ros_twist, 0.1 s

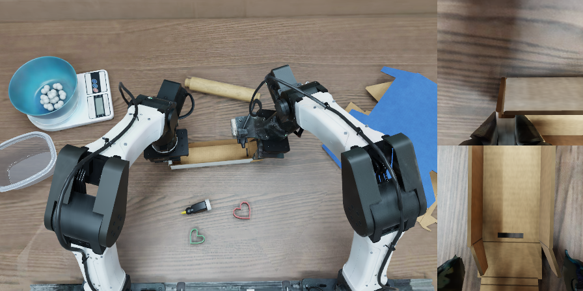R 349 -66 51, -5 40 -92, 100 10 -1, 65. L 332 147 25, -2 0 -100, 6 -100 0, 8. Camera 26 22 900, 36 0 -93, -2 -100 -1

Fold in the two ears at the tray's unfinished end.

right_twist: {linear: {x: -0.001, y: -0.005, z: 0.001}, angular: {x: 0.00, y: 0.02, z: -0.03}}
right_gripper: {position: 0.068}
left_twist: {linear: {x: 0.000, y: 0.000, z: 0.000}, angular: {x: 0.00, y: 0.00, z: 0.00}}
left_gripper: {position: 0.000}
